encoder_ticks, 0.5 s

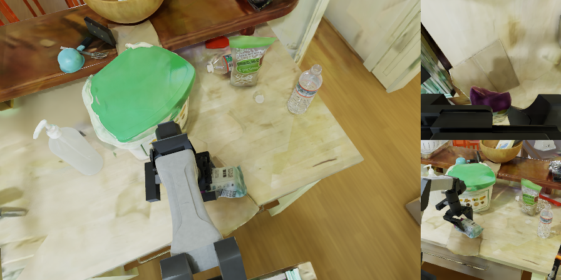R joints 2 110 84 -65 14 -80, 348 -69 86, 0 -24 -97, 99 -13 3, 68. Camera 150 1 769, 42 -12 -90, -26 -97 0
2073,3300,3004,1310,2205,1135,68

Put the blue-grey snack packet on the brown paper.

2117,3313,2914,1425,2233,1215,64
